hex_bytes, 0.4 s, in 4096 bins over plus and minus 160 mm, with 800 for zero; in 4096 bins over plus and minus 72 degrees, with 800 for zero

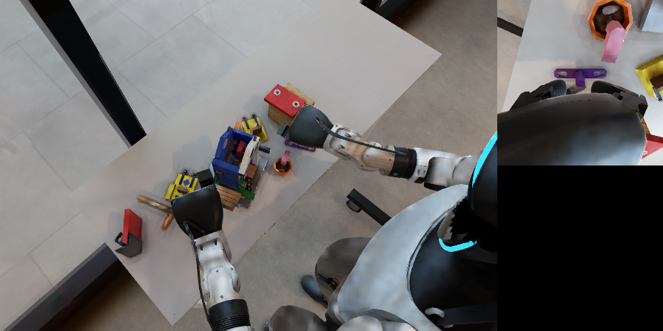R 127 675 371, 7 97 25, -96 0 28, 30, tips -21 68 130, -22 104 124, -51 43 53. L -81 621 215, 1 82 57, -7 -57 82, 25, tips 20 64 126, 15 90 124, 47 33 51. Camera 719, 0 91 41, 100 0 0

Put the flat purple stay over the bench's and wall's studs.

7FC8068EF7FC7FF802A25800800800800800800800800800800800800800800800AE7800800800800800800800800800
